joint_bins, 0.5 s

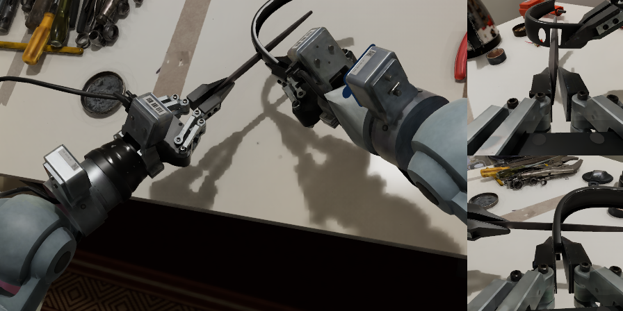R joints -32 38 -26 104 49 -14 -8, 531 -32 88, 58 71 -39, 78 -62 1, 8. L joints 70 -65 -12 -112 -6 18 17, 504 25 87, 76 -59 -26, -64 -75 -17, 9. Camera 149 -202 713, 37 29 -88, 11 -96 -27

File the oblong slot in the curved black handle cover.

128 128 128 128 128 128 128 0 123 125 131 131 130 130 127 0
